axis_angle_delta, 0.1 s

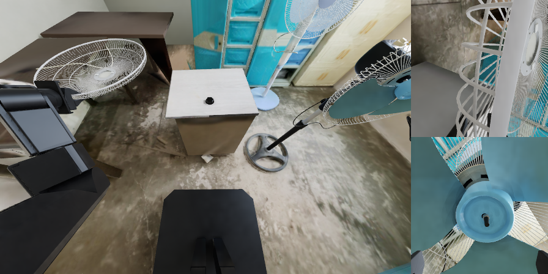R 447 -667 223, 100 2 9, -6 -58 81, 83. L 584 512 169, 79 0 -61, 61 0 79, 15. Base. Camera 220 24 483, 50 -1 -87, -1 -100 0

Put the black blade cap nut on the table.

right position: -0.3 -0.1 0.1; rotation: 0.73 -0.62 -0.28 1.8; gripper: 8.3
left rotation: 0.97 -0.23 0.07 0.1; gripper: 0.0
